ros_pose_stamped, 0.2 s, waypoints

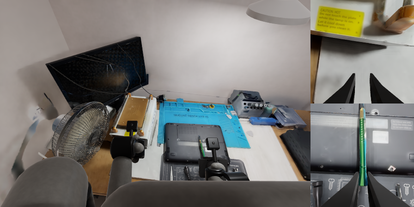R 341 -154 54, 61 -2 -79, 0 -100 2, 12. L 384 152 75, 44 1 -90, 0 -100 -1, 20. Base. Camera 65 59 690, 70 0 -72, 0 -100 0
right_pose: {position: {x: 0.3411, y: -0.1537, z: 0.0544}, orientation: {x: 0.947, y: 0.000, z: 0.322, w: 0.008}}
right_gripper: {position: 0.0117}
left_pose: {position: {x: 0.3845, y: 0.1523, z: 0.0746}, orientation: {x: -0.974, y: 0.000, z: -0.225, w: 0.004}}
left_gripper: {position: 0.0195}
base: {forward: 0.0000, left: 0.0000, turn_left: 0.000}

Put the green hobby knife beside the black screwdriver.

right_pose: {position: {x: 0.3432, y: -0.1528, z: 0.0566}, orientation: {x: 0.946, y: 0.000, z: 0.324, w: 0.007}}
right_gripper: {position: 0.0000}
left_pose: {position: {x: 0.3845, y: 0.1525, z: 0.0746}, orientation: {x: -0.974, y: -0.001, z: -0.225, w: 0.004}}
left_gripper: {position: 0.0201}
base: {forward: -0.0018, left: 0.0002, turn_left: 0.000}
